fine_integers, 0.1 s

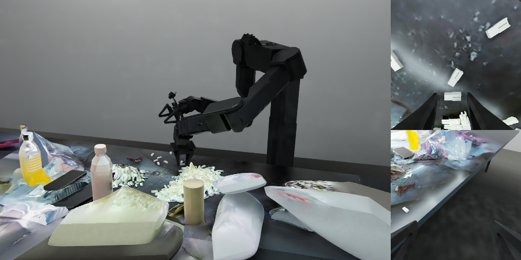R 437 -236 126, 92 -2 -39, -1 -100 2, 99. L 445 77 15, 0 -13 -99, -100 7 0, 39. Camera 1005 1739 811, -33 -88 -34, -94 35 0
43714,-23596,12620,26049,3,17210,9943,44485,7728,1519,20766,-22240,1457,3852

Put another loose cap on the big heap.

43709,-23374,12509,26057,4,17197,9943,44471,7815,1407,20745,-22258,1430,1747
